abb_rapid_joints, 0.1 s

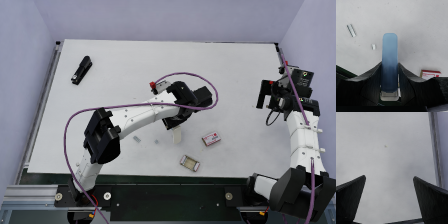R joints -16 68 58 -37 -4 -4, 301 -386 178, 67 -13 -73, -19 -98 0, 94. L joints -60 119 112 -83 -30 -90, 249 -5 132, 44 27 -86, 51 -86 -1, 28. Camera -175 12 948, 49 -1 -87, 0 -100 1
T_ROB_R: MoveAbsJ [-16.5,67.8,57.7,-37.2,-4.4,-3.6], vmax, fine, tool0;
T_ROB_R: g_MoveTo 94.4;
T_ROB_L: MoveAbsJ [-60.3,118.8,112.0,-83.3,-30.2,-90.3], vmax, fine, tool0;
T_ROB_L: g_MoveTo 28.4;

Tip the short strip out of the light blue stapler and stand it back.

T_ROB_L: MoveAbsJ [-60.1,118.1,112.0,-83.1,-30.7,-89.6], vmax, fine, tool0;
T_ROB_L: g_MoveTo 0.0;
